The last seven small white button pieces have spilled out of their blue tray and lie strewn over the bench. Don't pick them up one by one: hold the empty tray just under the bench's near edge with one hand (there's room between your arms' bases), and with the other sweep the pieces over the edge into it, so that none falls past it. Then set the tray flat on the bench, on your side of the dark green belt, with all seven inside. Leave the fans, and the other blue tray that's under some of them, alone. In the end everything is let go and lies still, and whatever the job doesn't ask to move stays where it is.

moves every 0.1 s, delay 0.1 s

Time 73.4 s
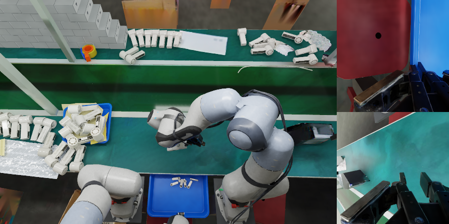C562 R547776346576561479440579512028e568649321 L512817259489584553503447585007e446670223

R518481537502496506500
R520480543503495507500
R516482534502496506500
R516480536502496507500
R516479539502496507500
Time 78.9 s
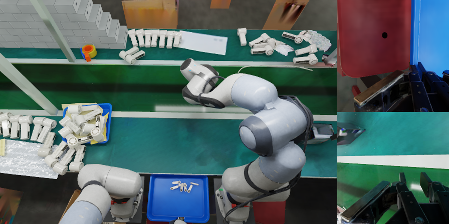C562 R573756399560579488422561511029e579643315 L512818252490585552503448585007e444670223

L500488472
L501476480
L502461488
L501450493
L499443495
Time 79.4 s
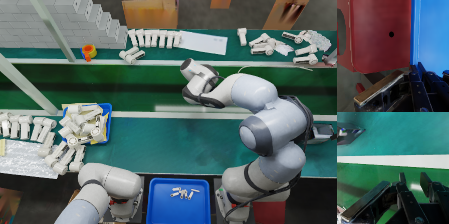C562 R573756399560579488422561511029e579643315 L512812243491584553504447585007e440668225

L496441497
L494444505
L493448512e485467539
L494461525e488473534
L496471535
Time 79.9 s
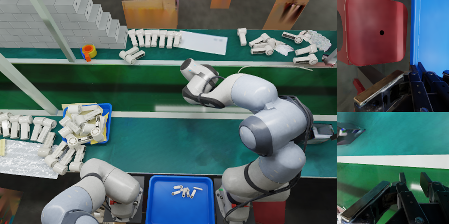C562 R573756399560579488422561511029e579643315 L513791245490584553503447585007e435656236

L498482532
L500489536
L504493538
L507494539
L508495542
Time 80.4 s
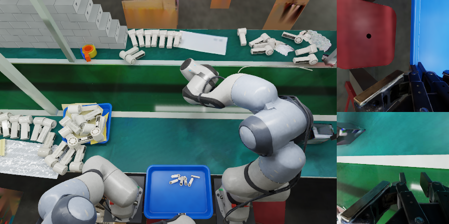C562 R573756399560579488422561511029e579643315 L512786259488584553501447585007e433651244

L508496543
L508496542
L509496543
L511495544
L512495542
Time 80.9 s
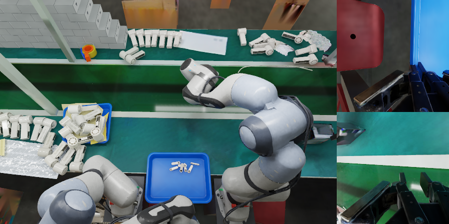C562 R573756399560579488422561511029e579643315 L512787276487584552501447585007e434649246

L514495544
L517495546
L518495544
L519495546
L520495547
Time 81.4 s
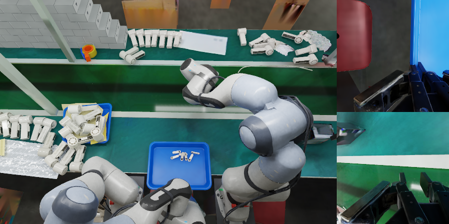C562 R573756400560579488422561511029e579643315 L514787292488585552502448585007e438649247

L520495543
L520496544
L521497545
L519498537
L519500537
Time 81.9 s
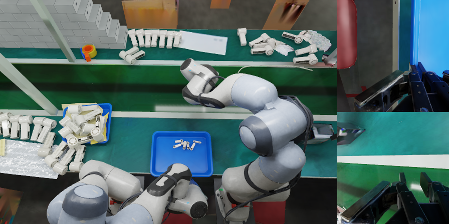C562 R573756400560579488422561511029e579643315 L517788308488585552502448585007e447649248

L519501535
L519500530
L519502526
L519503522
L519503519
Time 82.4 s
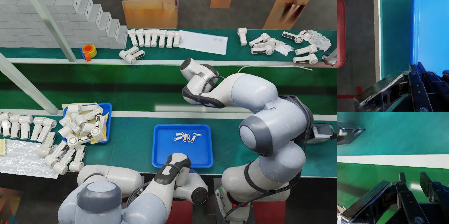C562 R573756400560579488422561511029e579643315 L519790319488585551501448586007e457649249

L517501516
L516501513
L515502511
L515503510
L514503510
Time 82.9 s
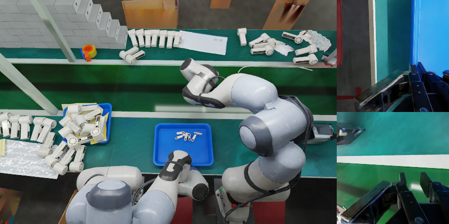C562 R573756400560579488422561511029e579643315 L520793322488585551501449586007e463650251

L514503511503501500493
L514502512503501500493
L514500511503501499493
L513497511504501499493
L513495510504501499493
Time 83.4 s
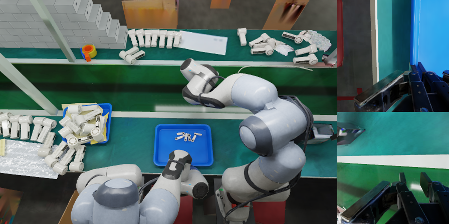C562 R573756400560579488421561511029e579643315 L521796323488586550501450587007e467651251

L513495510504502500493
L513495510504502499493
L513495510504502499493
L511495510504501500493
L507496510504501500493
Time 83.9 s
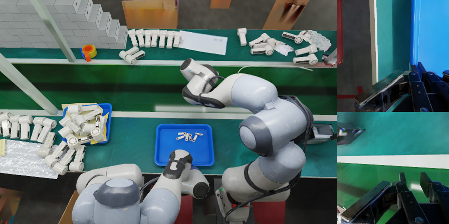C562 R573756400560579488421561511029e579643315 L522796323489586550501450587007e468651252

L504496509504501501493
L501497507504501501493
L499498504503500501493
L499499502
hold
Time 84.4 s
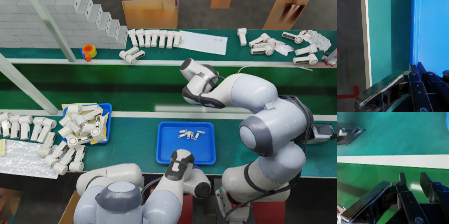C562 R573756400560579488421561511029e579643315 L524795325489584553503447585007e469653250

L499500498
L499500497
L499500497
L499500497
L499500497
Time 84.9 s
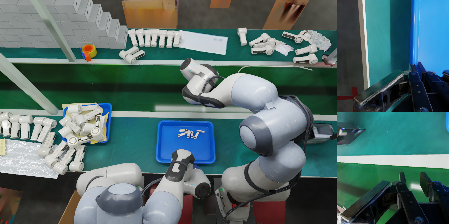C562 R573756400560579488421561511029e579643315 L524795326489583554503446584007e469653249

L499500497
L499500497
L499500497
L499500497
L499504498
L499507498
L499507498
L499510499
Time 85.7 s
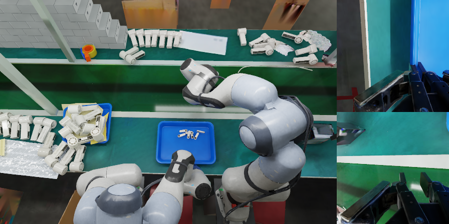C562 R573756400560579488421561511029e579643315 L524795325489584554502446584007e469654249

L500511500
L501511501
L502511501
L504509502
L504508502
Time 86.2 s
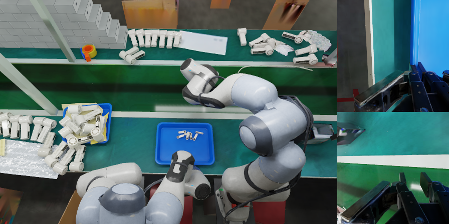C562 R573756400560579488421561511029e579643315 L523798325487584553502447585007e471654249

L504507502
L504506502
L504505503500501498514
L504505503500501498508
L504504503501501498508
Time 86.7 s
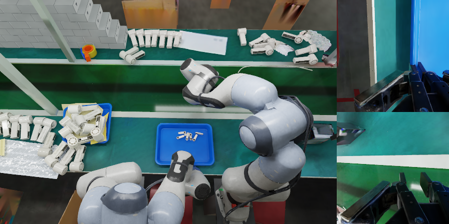C562 R573756400560579488421561511029e579643315 L523799324488584552502447585012e472654249

L503504503
L502504503
L501503503
L501501503
hold
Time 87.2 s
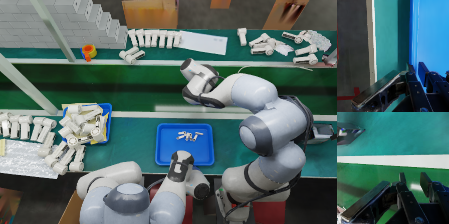C562 R573756400560579488421561511029e579643315 L524800325489584553502447585015e473655249

hold
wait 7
L500496497
L500492494
L501483489499500501514
L501475484499500501514
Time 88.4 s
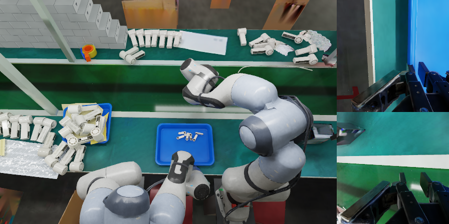C562 R573756399560579488421561511029e579644315 L524799325490584554502446584015e472656248

L501470478498499501523
L500469472497499501511
L497471469495499502520
L495473468494499502511
L492485475494499503510
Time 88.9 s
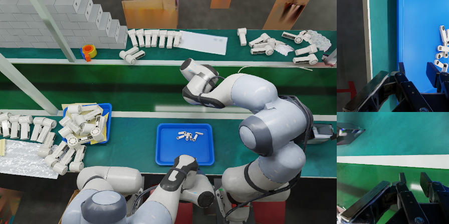C562 R573756399560579488421561511029e579644315 L528785320492581558501442582045e459653244

L490497483494499504500
L488506491494499505500
L488509496494499505500
L488509497494498505500
L488509496494499505500
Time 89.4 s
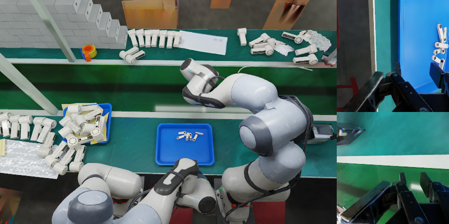C562 R573756399560579488421561511029e579644315 L529781316493582557501443582050e451651245

L490509496494499504500
L493507496495500503500
L496505498496501502500
L498503499
hold
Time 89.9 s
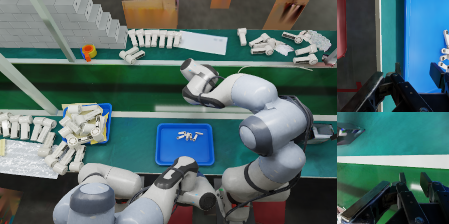C562 R573756399560579488421561511029e579644315 L526783314489585552501448585050e452649249

hold
L501498503
L501498503
L501498503
L501498503
L501498503
L501498503
L501498503
L501498502
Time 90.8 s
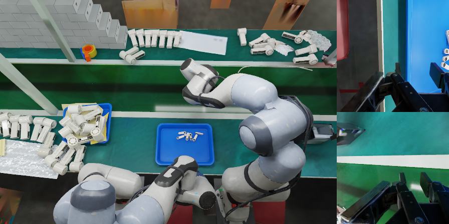C562 R573756399560579488421561511029e579644315 L526784314489585551502449586050e453648250

L501498502
L501498502
L501498502
L500498502
L500498501
hold
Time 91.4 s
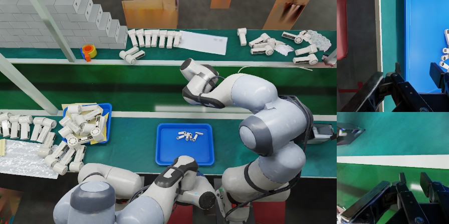C562 R573756399560579488421561511029e579644315 L526783315489585552503448585050e452648249

hold
hold
hold
hold
hold
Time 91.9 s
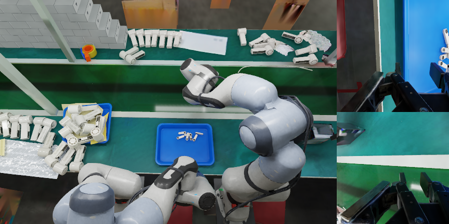C562 R573756399560579488421561511029e579644315 L526783315490584553503447585050e452649249

hold
hold
hold
hold
hold
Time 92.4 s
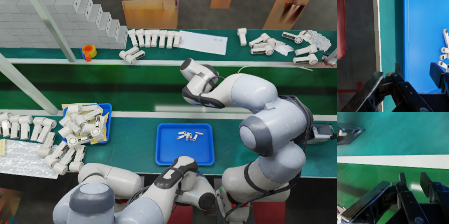C562 R573756399560579488421561511029e579644315 L526783315490584553503447585050e452649249

done
